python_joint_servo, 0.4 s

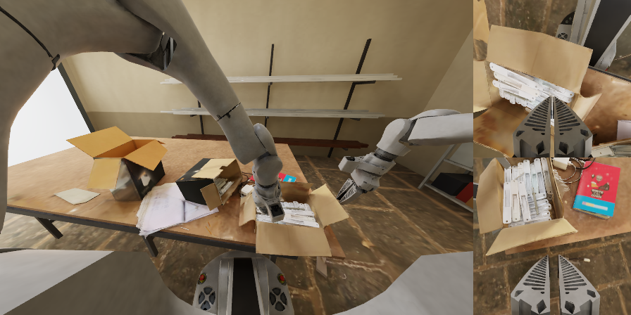R joints 67 -78 -168 -97 30 -22 61, 212 -444 122, 13 18 -98, 94 -33 7, 21. L joints -48 -4 134 -120 -32 21 -23, 164 -109 96, 31 -19 -93, -14 96 -25, 4. Base. Camera -243 24 566, 89 1 -45, 1 -100 0
right.servo_j([1.175, -1.369, -2.926, -1.698, 0.524, -0.392, 1.069])
right.gripper.move(0.021)
left.servo_j([-0.834, -0.067, 2.332, -2.103, -0.553, 0.359, -0.400])
left.gripper.move(0.004)
base.move(0.000, 0.000, 0.000)

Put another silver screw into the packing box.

right.gripper.move(0.022)
left.servo_j([-0.831, -0.066, 2.332, -2.103, -0.553, 0.359, -0.400])
left.gripper.move(0.018)
